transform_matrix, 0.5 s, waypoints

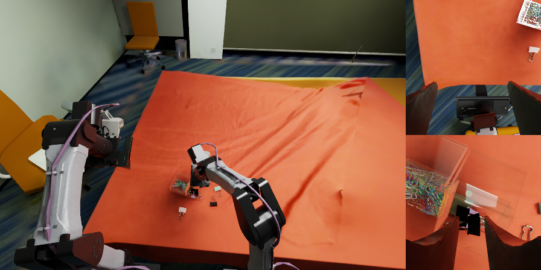R 345 8 56, 37 21 -90, 8 -98 -19, 30. L 270 276 299, 46 -1 -89, 0 -100 1, 87. Camera -80 -40 823, 70 4 -72, 6 -100 1
right matrix: 0.924 0.080 0.374 0.345 0.001 -0.979 0.206 0.008 0.382 -0.189 -0.904 0.056; gripper: 0.030
left matrix: 0.889 0.003 0.458 0.270 0.006 -1.000 -0.005 0.276 0.458 0.007 -0.889 0.299; gripper: 0.087

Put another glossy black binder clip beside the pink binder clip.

right matrix: 0.926 0.078 0.369 0.343 0.002 -0.979 0.202 0.010 0.377 -0.186 -0.907 0.040; gripper: 0.029
left matrix: 0.888 0.003 0.459 0.270 0.006 -1.000 -0.005 0.276 0.459 0.007 -0.888 0.299
